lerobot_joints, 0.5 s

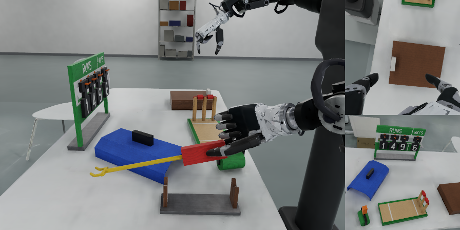R joints 71 -79 11 102 -77 24 -2, 396 -299 240, -2 23 -97, 96 28 5, 66, tips 0 88 197, 0 179 206, -11 117 143, -31 122 144, -48 130 145. L joints -1 52 -71 -87 -144 41 -4, 400 353 119, 79 19 -59, 3 -96 -27, 20, tips 26 108 197, 28 159 206, 31 119 145, 49 121 142, 66 128 140. Camera 427 808 370, 10 -93 -36, -99 -11 1
{"right_j1.pos": 71.0, "right_j2.pos": -79.1, "right_j3.pos": 10.7, "right_j4.pos": 102.2, "right_j5.pos": -76.7, "right_j6.pos": 24.2, "right_j7.pos": -2.1, "right_grip.pos": 69, "right_thumb_x.pos": -0.1, "right_thumb_y.pos": 87.6, "right_thumb_z.pos": 196.6, "right_index_x.pos": -0.3, "right_index_y.pos": 179.4, "right_index_z.pos": 206.5, "right_middle_x.pos": -11.0, "right_middle_y.pos": 117.1, "right_middle_z.pos": 143.3, "right_ring_x.pos": -30.6, "right_ring_y.pos": 122.0, "right_ring_z.pos": 144.5, "right_little_x.pos": -47.9, "right_little_y.pos": 129.6, "right_little_z.pos": 144.6, "left_j1.pos": -0.7, "left_j2.pos": 52.2, "left_j3.pos": -70.9, "left_j4.pos": -86.6, "left_j5.pos": -143.7, "left_j6.pos": 41.2, "left_j7.pos": -3.6, "left_grip.pos": 21, "left_thumb_x.pos": 26.5, "left_thumb_y.pos": 108.2, "left_thumb_z.pos": 196.6, "left_index_x.pos": 28.1, "left_index_y.pos": 159.2, "left_index_z.pos": 205.9, "left_middle_x.pos": 31.2, "left_middle_y.pos": 118.9, "left_middle_z.pos": 145.5, "left_ring_x.pos": 49.5, "left_ring_y.pos": 121.0, "left_ring_z.pos": 142.0, "left_little_x.pos": 66.2, "left_little_y.pos": 128.2, "left_little_z.pos": 139.8}

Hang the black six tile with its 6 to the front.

{"right_j1.pos": 71.0, "right_j2.pos": -79.1, "right_j3.pos": 10.7, "right_j4.pos": 102.2, "right_j5.pos": -76.7, "right_j6.pos": 24.2, "right_j7.pos": -2.1, "right_grip.pos": 76, "right_thumb_x.pos": -0.1, "right_thumb_y.pos": 88.4, "right_thumb_z.pos": 196.7, "right_index_x.pos": -0.4, "right_index_y.pos": 178.5, "right_index_z.pos": 206.5, "right_middle_x.pos": -11.0, "right_middle_y.pos": 117.1, "right_middle_z.pos": 143.3, "right_ring_x.pos": -30.5, "right_ring_y.pos": 122.0, "right_ring_z.pos": 144.3, "right_little_x.pos": -47.9, "right_little_y.pos": 129.6, "right_little_z.pos": 144.6, "left_j1.pos": -2.1, "left_j2.pos": 52.7, "left_j3.pos": -66.0, "left_j4.pos": -83.2, "left_j5.pos": -140.9, "left_j6.pos": 41.2, "left_j7.pos": 1.7, "left_grip.pos": 0, "left_thumb_x.pos": 26.4, "left_thumb_y.pos": 107.5, "left_thumb_z.pos": 196.7, "left_index_x.pos": 28.1, "left_index_y.pos": 158.7, "left_index_z.pos": 205.7, "left_middle_x.pos": 31.2, "left_middle_y.pos": 118.9, "left_middle_z.pos": 145.5, "left_ring_x.pos": 49.5, "left_ring_y.pos": 121.0, "left_ring_z.pos": 142.0, "left_little_x.pos": 66.2, "left_little_y.pos": 128.2, "left_little_z.pos": 139.7}
